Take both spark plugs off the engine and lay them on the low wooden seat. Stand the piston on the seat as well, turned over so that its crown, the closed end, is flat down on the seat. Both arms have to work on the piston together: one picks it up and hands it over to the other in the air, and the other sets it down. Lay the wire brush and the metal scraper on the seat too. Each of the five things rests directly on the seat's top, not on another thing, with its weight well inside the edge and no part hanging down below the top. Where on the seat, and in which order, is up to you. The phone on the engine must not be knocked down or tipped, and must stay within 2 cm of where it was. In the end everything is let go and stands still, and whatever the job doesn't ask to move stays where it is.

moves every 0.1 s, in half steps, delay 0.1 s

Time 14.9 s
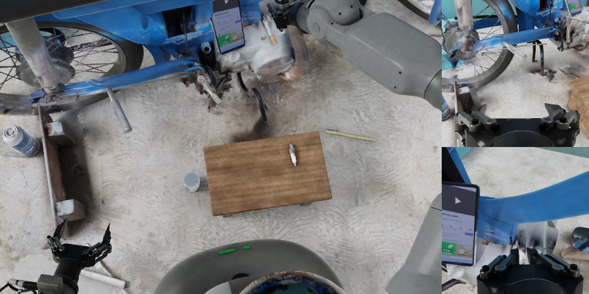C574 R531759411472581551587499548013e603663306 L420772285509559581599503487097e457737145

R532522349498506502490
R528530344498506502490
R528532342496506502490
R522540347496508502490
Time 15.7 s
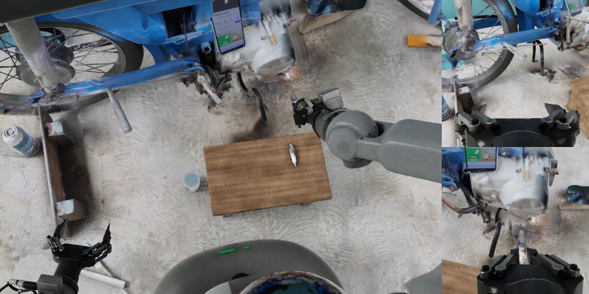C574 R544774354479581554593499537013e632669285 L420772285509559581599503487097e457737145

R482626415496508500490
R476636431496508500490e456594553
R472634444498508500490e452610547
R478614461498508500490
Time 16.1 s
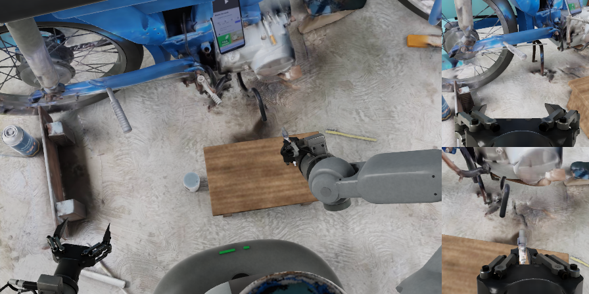C574 R541799339483582555595500530013e627683292 L420772285509559581599503487097e457737145

R481590474
R489568489
R497562494e483550504
R498542500e492538499
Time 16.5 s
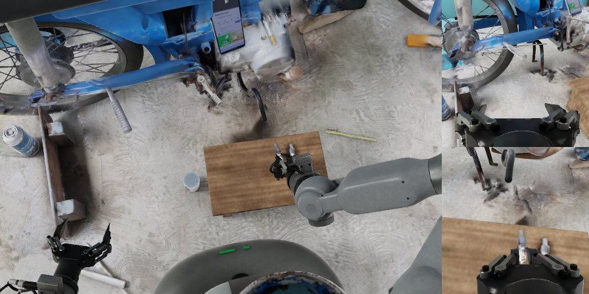C574 R538816334484582555596500528013e620696297 L420772285509559581599503487097e457737145

R498526500
R496508504
R498504500
hold
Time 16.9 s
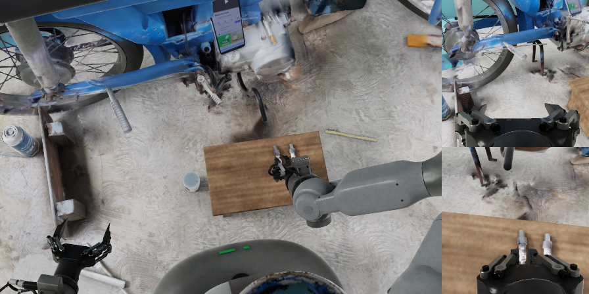C574 R538820334484582555596500528013e619700297 L420772285509559581599503487097e457737145

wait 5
R498500498500502500514
R498500498500502500513
R503482488500500500511
R508464481
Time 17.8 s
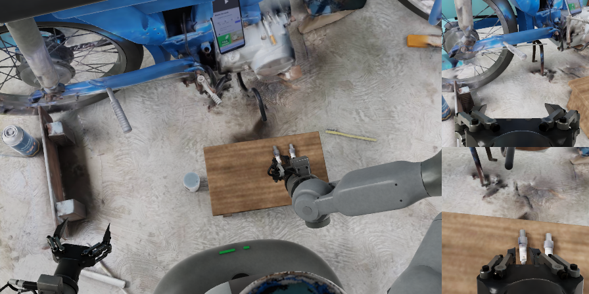C574 R537820334484582555596500527023e620700297 L420772285509559581599503487097e457737145

R532444484498492498500
R553434490495482493500
R594454527493470489500
R615480553489460489500e592442402
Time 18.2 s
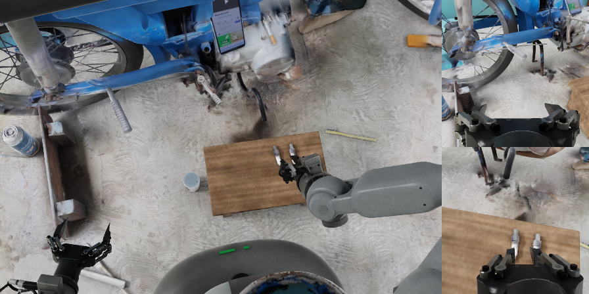C574 R542811331482583552594499534025e627692292 L420772285509559581599503487097e457737145

R642494575490462485500e577460404
R643490583492464485500
R635496584492460485500
R636508578490460483500
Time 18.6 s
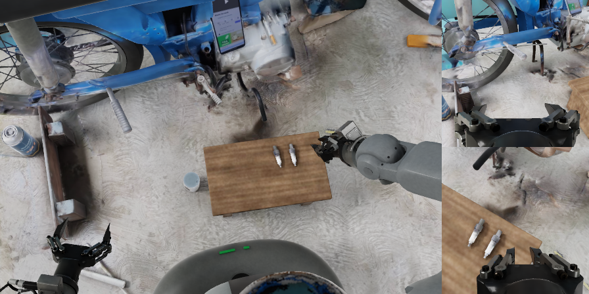C574 R565808343473590535574496567025e640682277 L420772285509559581599503487097e457737145

R632532574490460483505
R623550571490458483505
R608582557490460483505e450536567
R593602547492464485500e442564568
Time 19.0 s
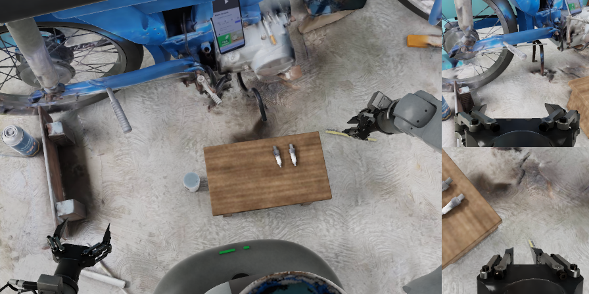C574 R588816355473595519548496587029e635681283 L420772285509559581599503487097e457737145

R567616532493472489500
R555618532495476489500
R540612523495478491500
R538598522497480492500e435604527
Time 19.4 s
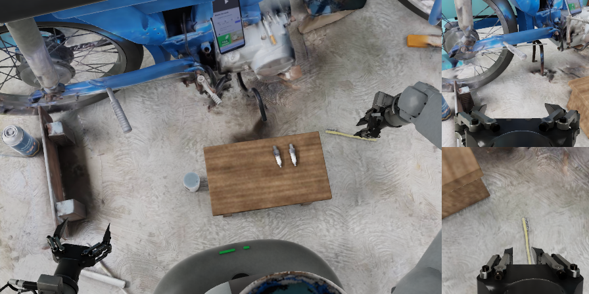C574 R601840359477597507529500596031e623696295 L420772285509559581599503487097e457737145

R528566523501486494500e452582511
R518544520500492496500
R508518517
R501506510
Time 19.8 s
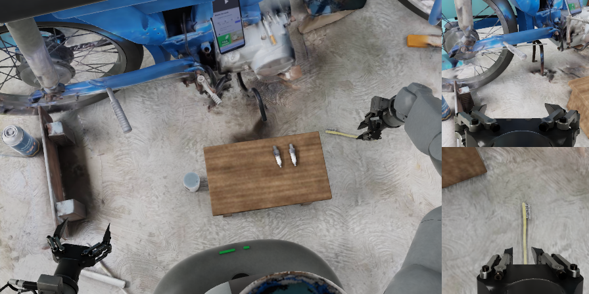C574 R605852361480598503520501598031e613711298 L420772285509559581599503487097e457737145

R499498508
R500498504
R498498504
R498498502
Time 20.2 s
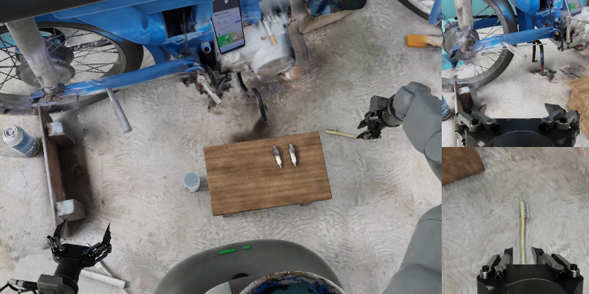C574 R606853362480598503519500598031e612712298 L420772285509559581599503487097e457737145

hold
R498498504
R500496504
R502496504
R500498504
R501496506
R501496506
R502498504
R502498504
R500498504
R500498504
R500498504
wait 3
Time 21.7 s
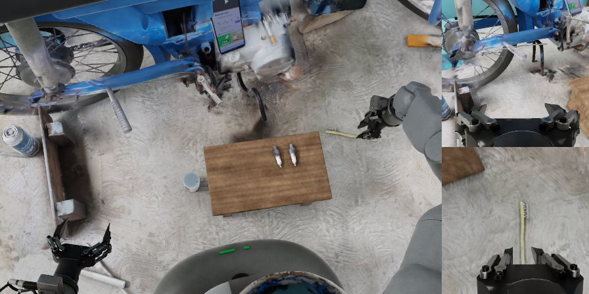C574 R606853362480598504519500598031e611713298 L420772285509559581599503487097e457737145

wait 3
R491516505502500500495
R485534508502500500495
R481544506500500500494
R483544506
R489532509
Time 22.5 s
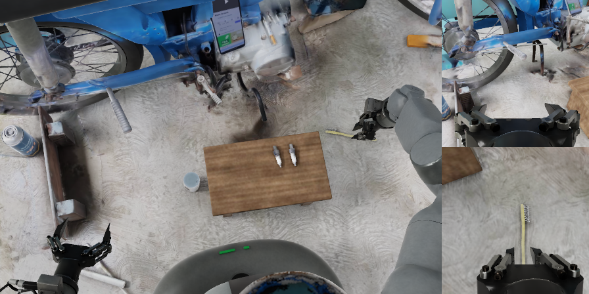C574 R603859362480598504520500598026e607718298 L420772285509559581599503487097e457737145

R493524505
R497516508
R500516504
R500508502
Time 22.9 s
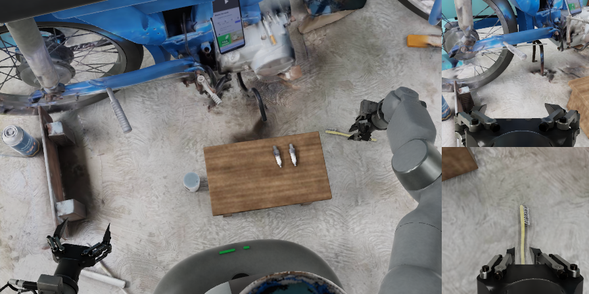C574 R602864363480598504520500598024e601727297 L420772285509559581599503487097e457737145

hold
R500498502500500500475
R502500502500500500475
R502500502500500500485
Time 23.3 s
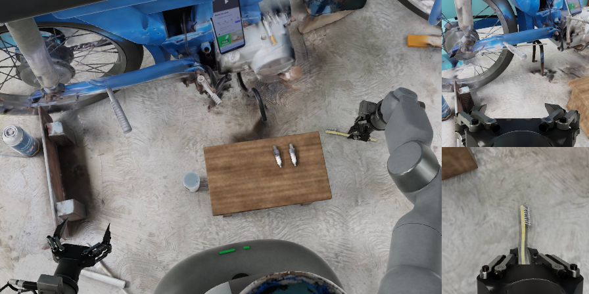C574 R601865363480598504519500598015e599729297 L420772285509559581599503487097e457737145

R500500500500500500494
R500500500500500500494
R500500500500500500494
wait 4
R500478500
R500458500
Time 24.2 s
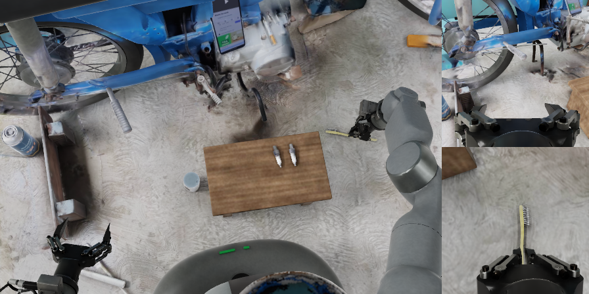C574 R602865364480598504520500598006e599729296 L420772285509559581599503487097e457737145

R500430496500506500494
R498424484498514500494
R491398473498524502494
R488378466498530502494
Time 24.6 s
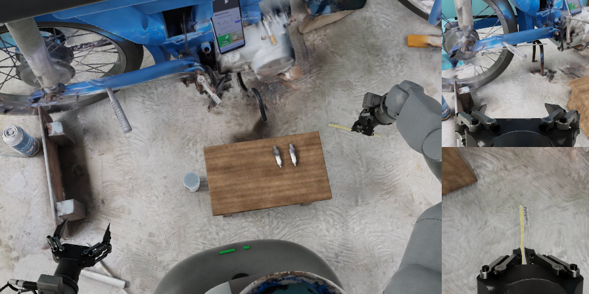C574 R601851364481598506527499596006e613709298 L420772285509559581599503487097e457737145

R484364464500534504494e613398430
R480364461500536504494e605422413
R466364462502542504494
R450364464502546504494
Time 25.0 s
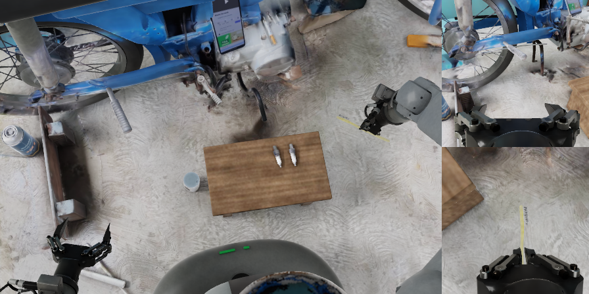C574 R600825358484598510552500586006e632690287 L420772285509559581599503487097e457737145

R421400439502552504494
R400430426502556502494
R387476396496554500494
R380502386494556497494e481492524
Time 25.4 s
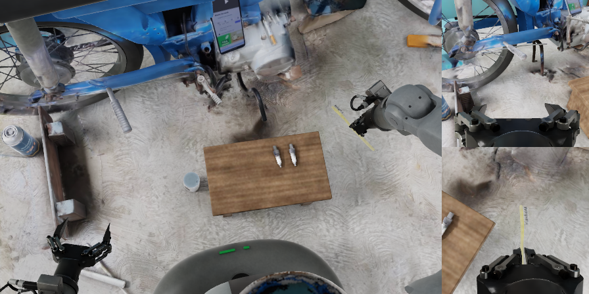C574 R587807352485597518577500564006e639679278 L420772285509559581599503487097e457737145

R375512393494554499494e469506541
R382514404496546500494
R417532434496524500494
R450544466498512500494
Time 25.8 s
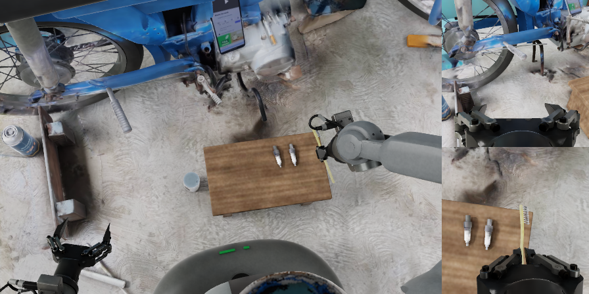C574 R565809333494598520596500528006e634680286 L420772285509559581599503487097e457737145

R479550488500506500494
R493550495
R502538500
R504526500e496522504
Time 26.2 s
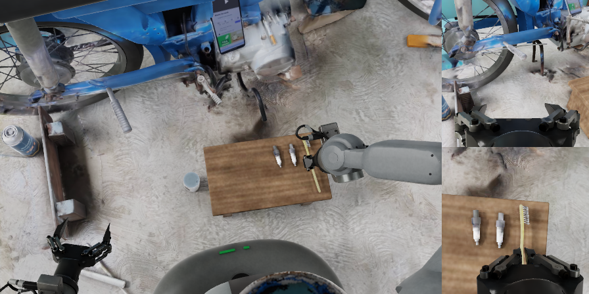C574 R560818330494598520597501524006e629685291 L420772285509559581599503487097e457737145

R502510500e500514498
hold
hold
hold
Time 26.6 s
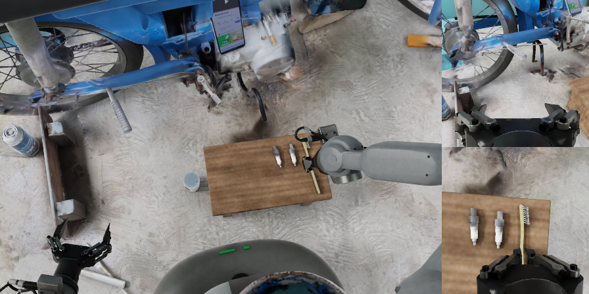C574 R560821330494598520597501524006e628687291 L420772285509559581599503487097e457737145

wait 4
R500500500500500498514 L517514508496510504500
R500500500500500498513 L532528516491520505500
R498478496500500500511 L561550531487536509495e380486512
R499458492 L578568539483546512495e347488535
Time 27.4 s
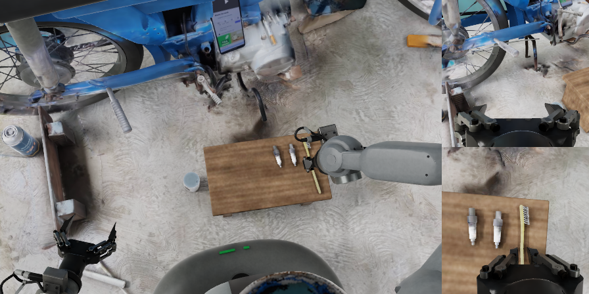C574 R561820329496598520597499524017e629686291 L425775287515562577597505477096e448737148

R483428492499502510512 L596584543476554515492
R467410488496502520511 L601588548476558515494
R430410496493504540527e549488441 L601592552476558515494
R399420500490504555522e542506447 L593602551476556517500
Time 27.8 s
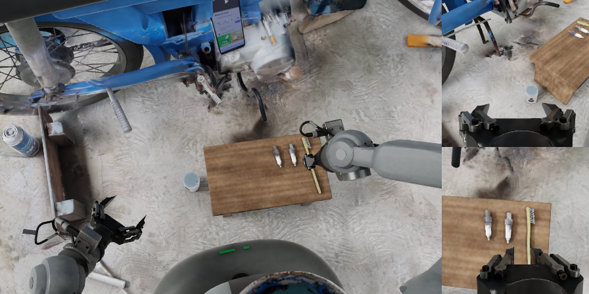C574 R555806327486597518597510523030e634682285 L444791296533575557581509442088e417737164

R401430505487506559525 L582610554478552516495
R415438506487508559515 L570616552478548514500
R436454501487508559518 L554624555483540512500
R450466494487508557512 L542628557485532510500
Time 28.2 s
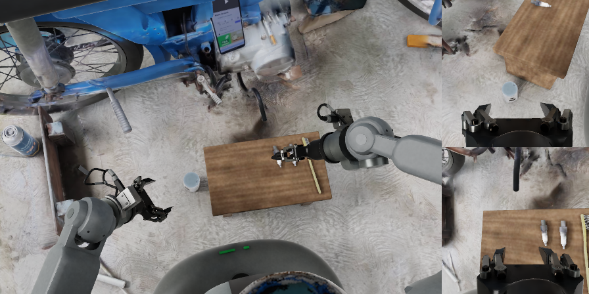C574 R534792326446584510584552518059e641684276 L460812308541585532554506416083e401743198

R467478492487508557516 L534624550485526508500
R475482489487506557510 L525612547487520507500
R487490488485508557506 L512584536491514505500e545532568
R489494487485508557500 L507560523494510503500e539524547
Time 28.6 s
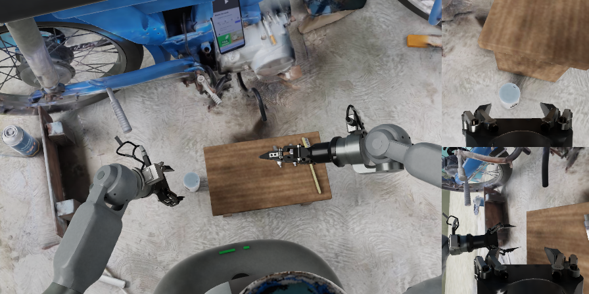C574 R525785323416554506554584509076e643689272 L467834318541590517537501407082e407751220

R490500485486506555500 L503530510
R486498482485504557500 L500510504
R484498482487504557500
R482500482488504555500e453596527
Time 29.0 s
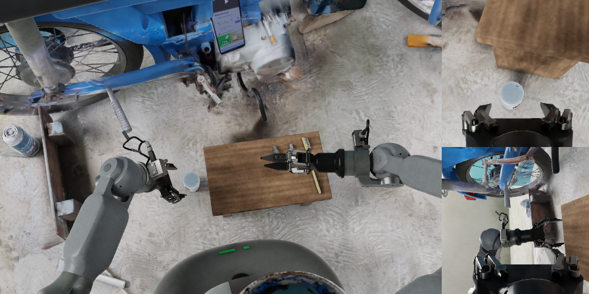C574 R522781320401514506514599499076e639700276 L468840320541590514534500406082e411753225

R482500484488504549500e454594519
R483496490491504545500
R484496496494502534500
R486502496495502522500 Le511508495
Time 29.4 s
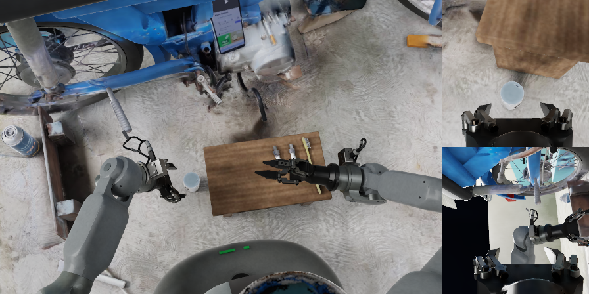C574 R519779316402480509479597491076e630716280 L468840320540590514534500406082e411754225

R494500501497502510500e491528493 Le511508495
Re501514490
R502498504
hold
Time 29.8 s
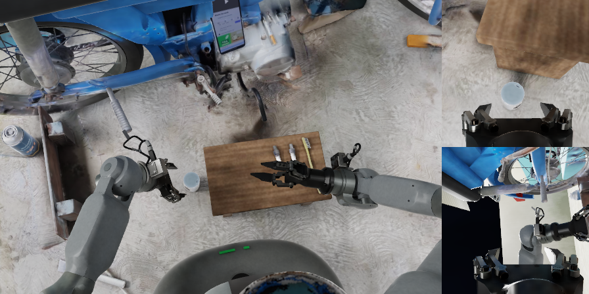C574 R518779316404474510473596489076e627722280 L468840320540590514534500406082e413754225

hold
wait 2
L507516505
L515530510
L520542514500500502493
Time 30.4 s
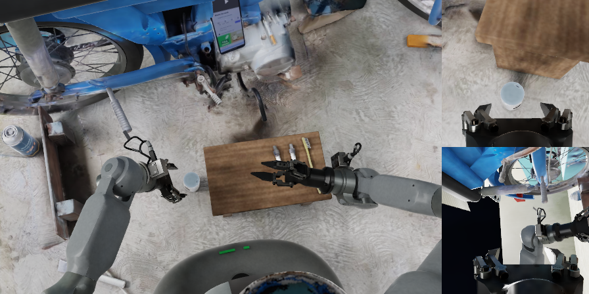C574 R518779316404474510473596489076e627722280 L469842321541590514534500406082e414755225

L520546516500500502493
L521546512500500500490
L515546508500498500494
L513540508500498500492e531516510
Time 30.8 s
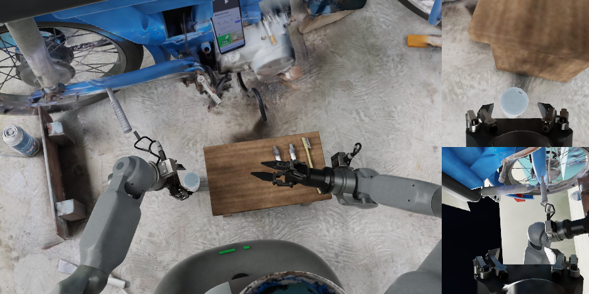C574 R518779316404474510473596489076e627722280 L474851323540590514534500406073e419758229

L513534508500500500495e529514509
L506518505500500500460
L498506502500500502460
L498498504500500500460
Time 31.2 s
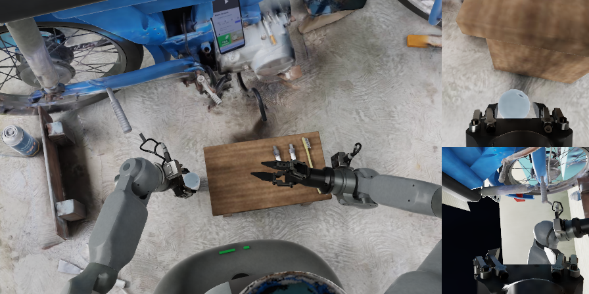C574 R518779316404474510473596489076e627722280 L476856323541590514534499406057e424760230

L498498504500500500460
L498498504500500500460
L498498504500500500460
L498498504
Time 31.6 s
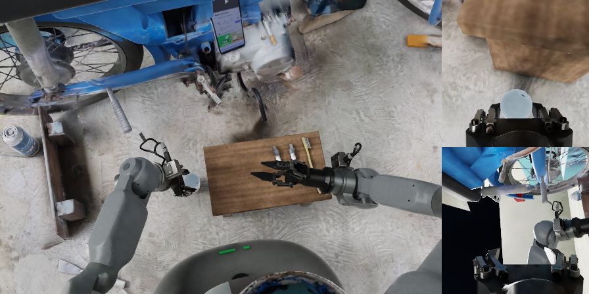C574 R518779316404474510473596489076e627722280 L476856323540590514534499406049e424760230

hold
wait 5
L498478498
L494456495
L491424493505500494490
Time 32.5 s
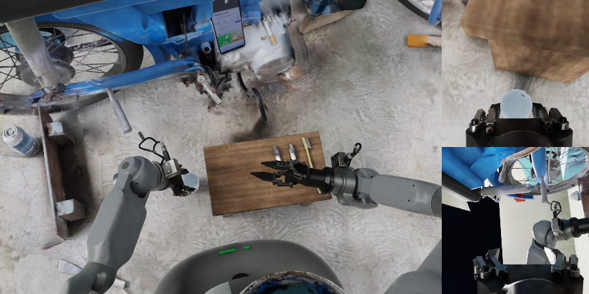C574 R518779316404474510473596489076e627722280 L475853323540591513534499406049e422759229

L489406487508500487490
L482382482508500479490
L480366478511500473490
L484358482516498468490e462478429
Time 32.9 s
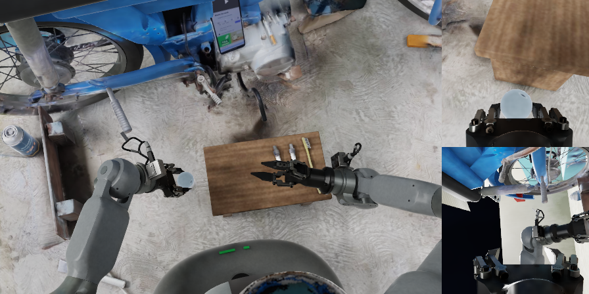C574 R518779316404474510473596489076e627722280 L473837320549586516534498406049e415756222

L494358479516500464490e474482431
L518364484517500454490
L531370492520500446490
L549394494521498442490
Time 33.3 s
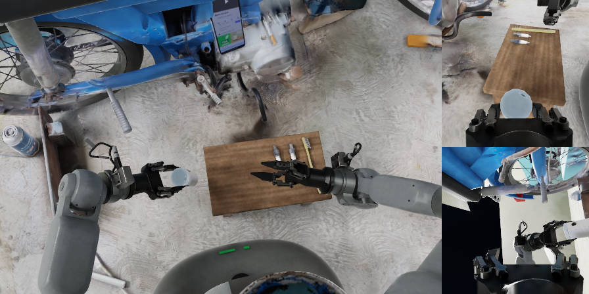C574 R518779316404474510473596489076e627722280 L473808317570567525534500406049e409752209

L557410498521498440490
L564422499521498440490e540524481
L562428503519498442490e541522493
L558440501516500447490
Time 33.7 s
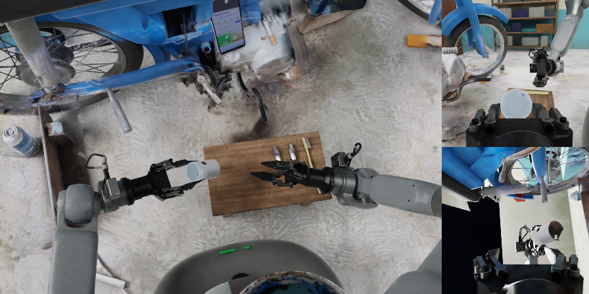C574 R518779316404474510473596489076e627722280 L486784317592521533534501406049e418758203

L556446500514500451490
L540460503510498465490
L528472503507498477490e505504507
L512486501503500488490e485494506
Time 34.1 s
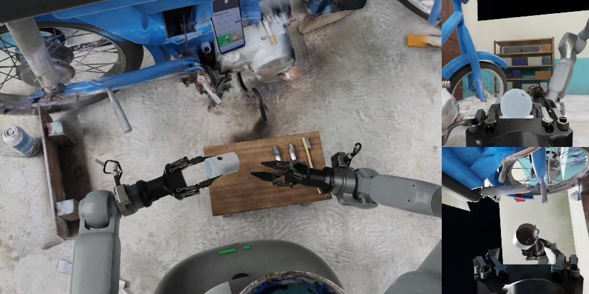C574 R518779316404474510473596489076e627722280 L496774317594491533534500406049e427763203

L504502498
hold
hold
hold
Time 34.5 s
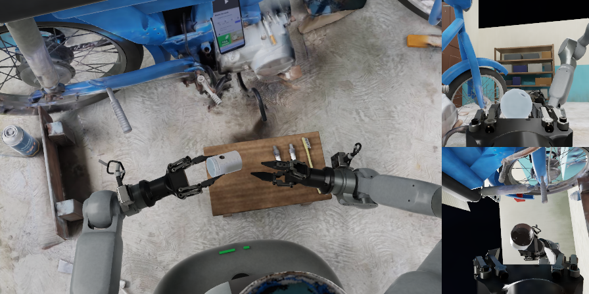C574 R518779316404474510473596489076e627722280 L497773317593486533534500406049e426762204

hold
R479496504
R457492505
R437482507
R427478508e483520504
R431476506502498502493e484522500
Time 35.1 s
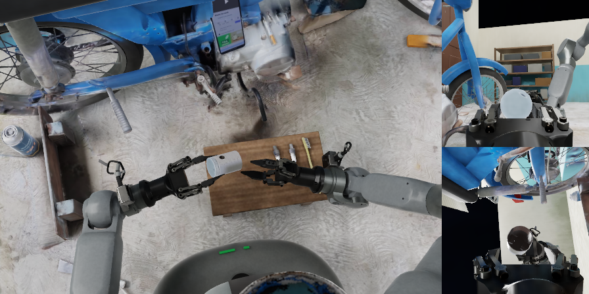C574 R510779317404475510474596489076e625723281 L497773317593486533534500406049e426762204

R439476505502500504493
R449480506502500502491
R455486503500500502494
R473488503500500502460
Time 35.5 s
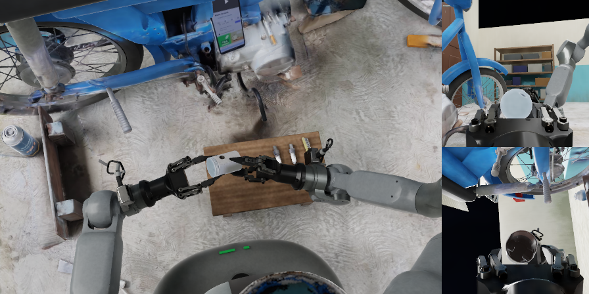C574 R499776318404474510473596489069e623726282 L497773317593486533534500406049e426762204

R490492501502500500460
R498496502502500500460
R500500502502500498460
R500500502502498498460
